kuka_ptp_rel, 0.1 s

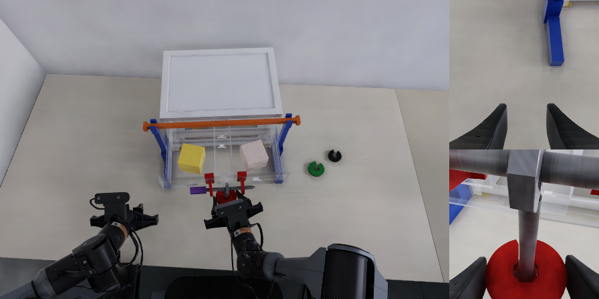R joints 71 102 -35 74 -51 -29, 230 -1 112, 82 31 -47, 35 -94 -1, 62. L joints -55 44 -21 36 55 -72, 174 249 157, 60 3 -80, 7 -100 2, 31. Camera 10 -6 937, 41 2 -91, 5 -100 0

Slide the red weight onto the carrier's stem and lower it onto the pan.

R: PTP_REL {A1 0.02, A2 0.52, A3 0.11, A4 -0.46, A5 -0.23, A6 0.79}
R: GRIP(20.6)
L: GRIP(31.6)
